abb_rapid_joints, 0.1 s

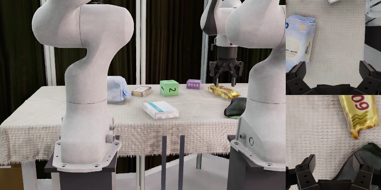R joints -1 3 1 -151 0 154 -48, 429 -254 87, 0 0 -100, 5 -100 0, 61. L joints 0 -40 1 -153 -1 113 45, 336 249 307, 1 -2 -100, -100 -1 -1, 85. Camera -817 114 375, 97 -2 -26, -2 -100 0
T_ROB_R: MoveAbsJ [-1.4,2.7,1.0,-151.0,0.0,153.7,-48.2], vmax, fine, tool0;
T_ROB_R: g_MoveTo 60.9;
T_ROB_L: MoveAbsJ [-0.3,-40.1,1.0,-152.7,-0.8,112.8,45.1], vmax, fine, tool0;
T_ROB_L: g_MoveTo 84.9;

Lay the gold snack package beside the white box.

T_ROB_R: MoveAbsJ [-2.3,6.8,0.8,-144.3,-0.2,151.1,-54.1], vmax, fine, tool0;
T_ROB_R: g_MoveTo 84.7;
